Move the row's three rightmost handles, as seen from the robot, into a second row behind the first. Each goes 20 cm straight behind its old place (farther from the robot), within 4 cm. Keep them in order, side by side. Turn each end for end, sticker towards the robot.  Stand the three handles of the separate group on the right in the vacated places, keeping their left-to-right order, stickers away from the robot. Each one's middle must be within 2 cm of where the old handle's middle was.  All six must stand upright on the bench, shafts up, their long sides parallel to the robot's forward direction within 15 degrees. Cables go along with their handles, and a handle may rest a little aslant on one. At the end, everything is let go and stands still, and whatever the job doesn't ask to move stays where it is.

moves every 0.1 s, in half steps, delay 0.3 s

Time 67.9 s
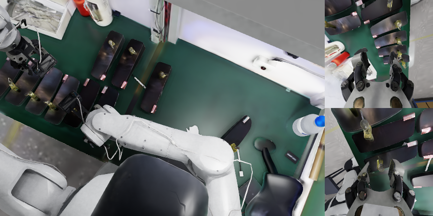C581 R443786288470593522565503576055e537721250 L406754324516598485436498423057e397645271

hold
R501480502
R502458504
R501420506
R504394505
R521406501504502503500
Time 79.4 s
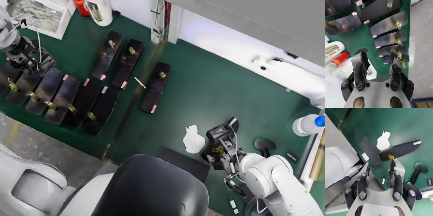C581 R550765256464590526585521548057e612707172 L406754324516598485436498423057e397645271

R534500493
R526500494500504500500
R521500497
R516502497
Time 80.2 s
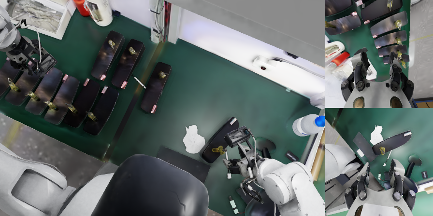C581 R560765253465590527587520545057e610704163 L406754324516598485436498423057e397645271

R507504497
hold
hold
hold
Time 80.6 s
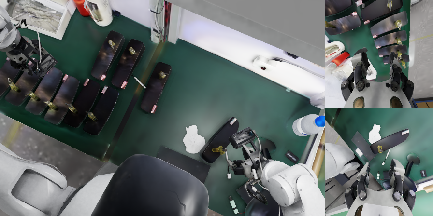C581 R563765253465590528587520545057e610704161 L406754324516598485436498423057e397645271

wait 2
R492518506
R484538512500502500500
R475552512
R473556513
R483536506
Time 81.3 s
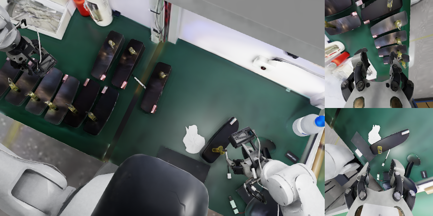C581 R561769254465589529588520544057e610705162 L406754324516598485436498423057e397645271

R485530505
R485532511
R484534508
R489524505
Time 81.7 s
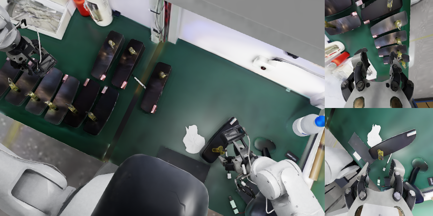C581 R558776256465589528588520544057e611707167 L406754324516598485436498423057e397645271

R491520504
R492518506
R494516505
R494514505
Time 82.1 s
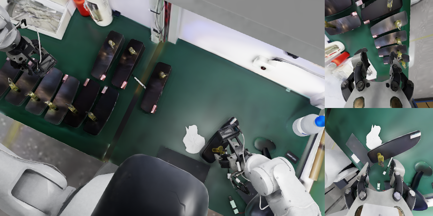C581 R555782258465589528587520544057e611710170 L406754324516598485436498423057e397645271

R493512503
R493512503
R495512504
R497508504500500500460
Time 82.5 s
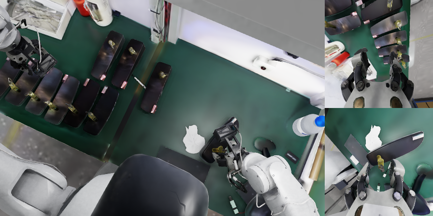C581 R554785259465589528587520544057e611711172 L406754324516598485436498423057e397645271

R498502501500500500460
R500500500500500500460
R500500500500500500475
R500500500500500500484
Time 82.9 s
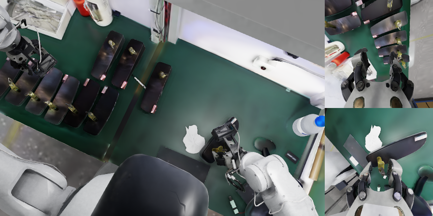C581 R553787259465589528587521544025e611712173 L406754324516598485436498423057e397645271

R500500500500500500484
R500500500500500500484
hold
hold
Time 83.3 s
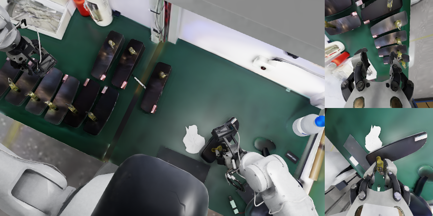C581 R553787259465589528587521544017e611712174 L406754324516598485436498423057e397645271

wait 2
R490492498
R480486496500498500490
R462472494500494500490
R451462495502494499490
R444456494503492501490
R443458492503490501490
R441460493502490499490
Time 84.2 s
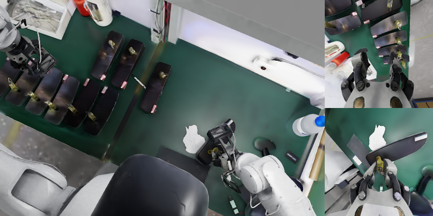C581 R547783257465590526587521545017e611712176 L406754324516598485436498423057e397645271

R438464492502492499490
R436472491503492501490
R435480489503490501490
R432488492502490499490
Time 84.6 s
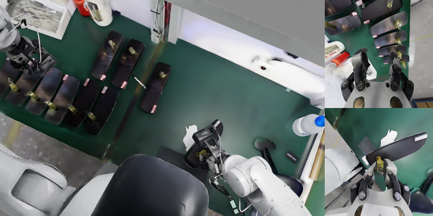C581 R537777255464590524585521549017e611713181 L406754324516598485436498423057e397645271

R431492495502490499490e484534563
R430494498503488501490e478536566
R428496501501490502490
R429498505500490500490
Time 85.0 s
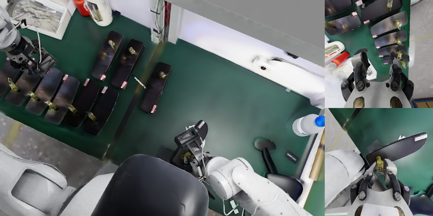C581 R524774253463590523582520554017e610716191 L406754324516598485436498423057e397645271

R430498507500490500490
R432496510500490500490
R433496512500490500490
R434496514503490501490
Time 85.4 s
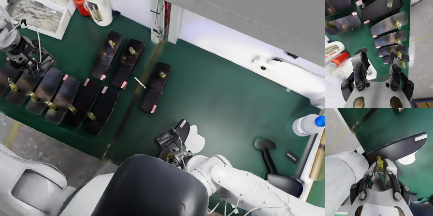C581 R508774254461590520578521559017e603723207 L406754324516598485436498423057e397645271

R434496514503490501490
R434496514499490503490
R434496516499490503490
R436502515498490501490
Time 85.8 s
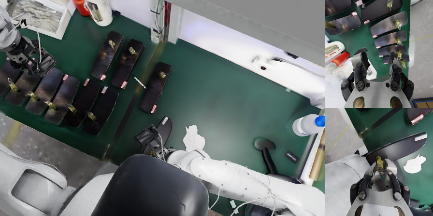C581 R494774256459589518573521564017e594726221 L406754324516598485436498423057e397645271

R438508514498492501490
R462506509
R480520505502498499490
R489532505
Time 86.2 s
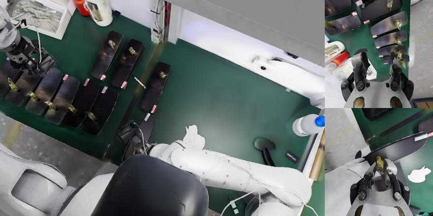C581 R481774259457589513569523569017e585728230 L406754324516598485436498423057e397645271

R489532501502500499490
R492524502504500498490
R494520501
R496516500
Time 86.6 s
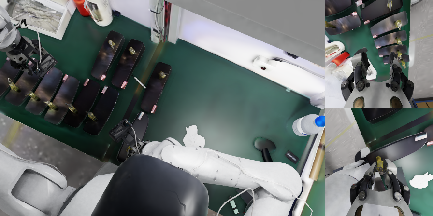C581 R478780260457589514569522569017e581729232 L406754324516598485436498423057e397645271

R498514501
R498512501
R500512500
R500514500
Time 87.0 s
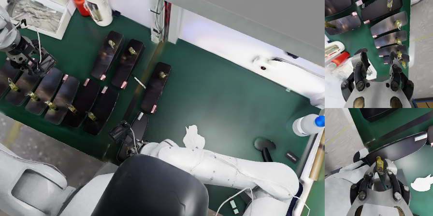C581 R478783260458590515569521569017e581731232 L406754324516598485436498423057e397645271

R499510503
hold
hold
hold
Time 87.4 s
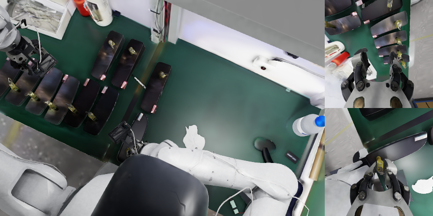C581 R477786260458590515569521569017e580732232 L406754324516598485436498423057e397645271

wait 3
R500498500500500500540
R500498500500500500540
R500498500500500500534
R500500500500500500515
hold
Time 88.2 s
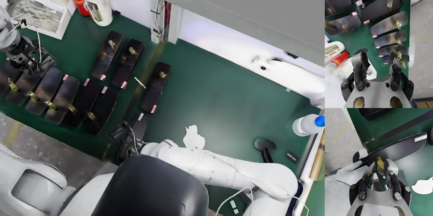C581 R477786260458589515569521569043e580732232 L406754324516598485436498423057e397645271

hold
hold
hold
R504478503
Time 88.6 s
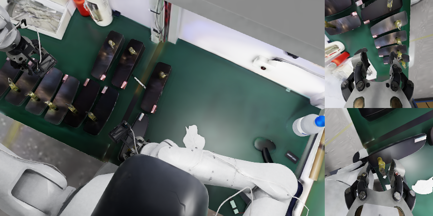C581 R477786260458589515569521569057e581731232 L406754324516598485436498423057e397645271

R507456506
R514420515
R520396519500500500500
R528394522
R535406517
R543426506
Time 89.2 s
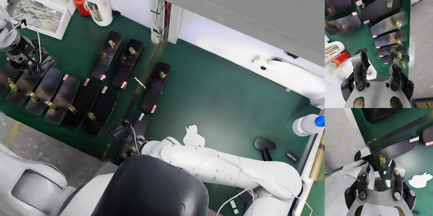C581 R480772261458590514568522570057e582726233 L406754324516598485436498423057e397645271

R549440501
R556454496e550448470
R558458492e553444462
R564460494
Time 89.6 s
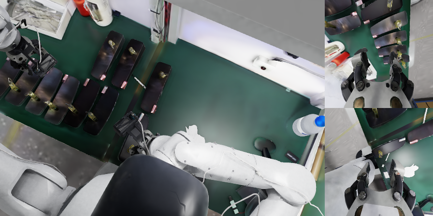C581 R486757263457589514568521570057e587718233 L406754324516598485436498423057e397645271

R563460492
R562460490
R560460491e542456444
R550466494e536450450
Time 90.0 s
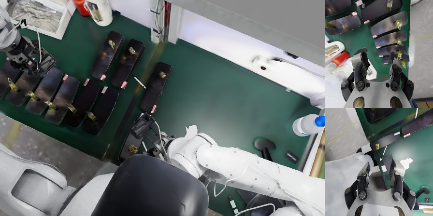C581 R498749260457589514568521570057e597710225 L406754324516598485436498423057e397645271

R546472498
R523486498
R509496500
hold
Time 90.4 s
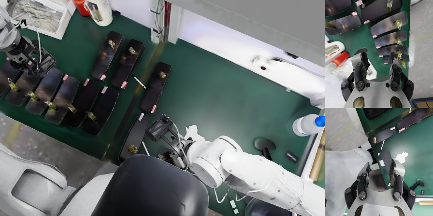C581 R510741258457589514568521570057e604703216 L406754324516598485436498423057e397645271

hold
hold
hold
hold
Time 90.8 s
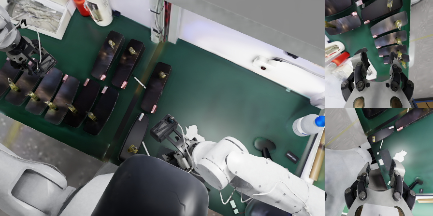C581 R511740258458589515569521570057e605702214 L406754324516598485436498423057e397645271

hold
hold
hold
hold
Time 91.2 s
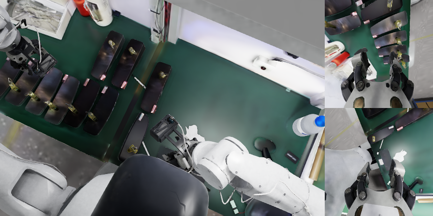C581 R511740258458589515569521570057e605702213 L406754324516598485436498423057e397645271

hold
hold
hold
hold
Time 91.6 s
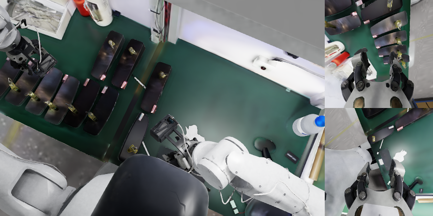C581 R511740258458589515569521570057e605702213 L406754324516598485436498423057e397645271

done
